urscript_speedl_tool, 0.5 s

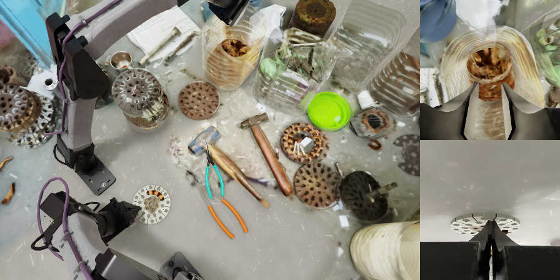R -201 783 69, 18 97 17, -59 -3 81, 0. L 66 572 535, 56 70 44, 61 0 -79, 30. Camera 799, 0 94 33, 100 0 0

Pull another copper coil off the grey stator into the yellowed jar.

speedl(in_tool([0.000, 0.000, 0.000, 0.00, 0.00, 0.00]), a=5) # right
rq_move(255) # right
speedl(in_tool([-0.043, 0.005, -0.088, -0.01, -0.01, -0.02]), a=5) # left
rq_move(167) # left
